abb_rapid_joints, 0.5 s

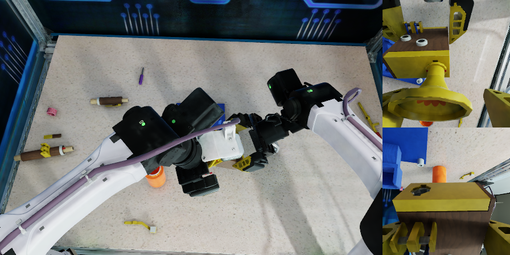R joints 20 106 85 -65 -53 95, 292 -57 166, -24 77 -59, -95 -30 0, 76. L joints -47 95 96 -69 10 25, 236 10 225, 12 -38 -92, -96 -27 -2, 84. Camera 34 34 826, 43 1 -90, 4 -100 1
T_ROB_R: MoveAbsJ [20.3,106.4,85.3,-64.7,-52.8,94.8], vmax, fine, tool0;
T_ROB_R: g_MoveTo 75.9;
T_ROB_L: MoveAbsJ [-46.9,94.5,95.7,-68.8,10.0,25.3], vmax, fine, tool0;
T_ROB_L: g_MoveTo 84.2;

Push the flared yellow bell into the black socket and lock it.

T_ROB_R: MoveAbsJ [20.3,106.3,84.7,-64.7,-49.1,94.4], vmax, fine, tool0;
T_ROB_R: g_MoveTo 35.0;
T_ROB_L: MoveAbsJ [-44.9,94.1,105.6,-77.4,10.9,26.6], vmax, fine, tool0;
